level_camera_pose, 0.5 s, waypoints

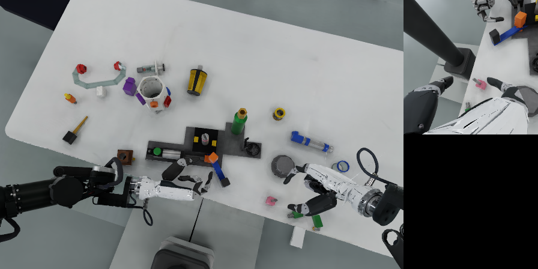R 182 631 43, -68 69 -25, -1 34 94, 49, tips 0 94 197, -1 172 206, -11 117 143, -31 122 144, -48 129 144. L -9 704 112, 66 35 66, 68 8 -73, 40, tips 26 97 198, 28 166 208, 31 119 145, 50 121 142, 66 128 140. Camera 760, -2 96 27, 100 2 0
R545658261432569475499534594049t500500500i500500500m500500500r500500500l500500500 L498676278566535566568508427040t500500500i500500500m500500500r500500500l500500500

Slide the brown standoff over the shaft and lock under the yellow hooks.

R546658261432569474499534594055t500501500i500499500 L496675277566535567569508428046t500501500i500499500
